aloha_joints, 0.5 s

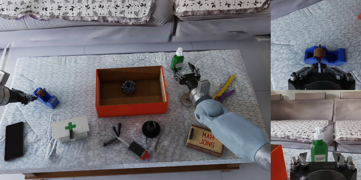R joints -6 53 -52 57 75 15 13, 788 -245 76, 95 17 -26, 18 -98 -1, 70. L joints -13 -36 60 -56 -61 33 30, 658 403 53, 43 -25 -86, -51 -86 0, 7. Camera 116 -3 967, 52 -2 -85, -5 -100 0
[-0.236, -0.635, 1.050, -0.983, -1.068, 0.579, 0.532, 0.07, -0.102, 0.933, -0.913, 0.999, 1.311, 0.268, 0.226, 0.68]

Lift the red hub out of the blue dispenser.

[-0.237, -0.639, 1.051, -0.987, -1.066, 0.587, 0.527, 0.21, -0.103, 0.933, -0.913, 0.999, 1.311, 0.268, 0.226, 0.69]
